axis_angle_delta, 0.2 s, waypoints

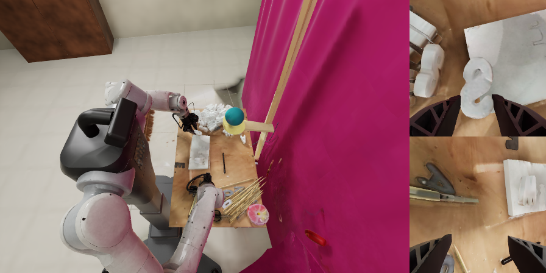R 272 62 102, -5 51 -86, 10 86 51, 56. L 200 450 52, 38 -13 -92, -34 -94 0, 31. Camera 256 -292 1060, 1 57 -82, 100 -2 0

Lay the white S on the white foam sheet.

right position: 0.0 0.0 0.0; rotation: -0.36 0.11 -0.93 0.1; gripper: 5.7
left position: 1.7 -3.9 -0.1; rotation: -0.03 -0.07 1.00 12.3; gripper: 1.8
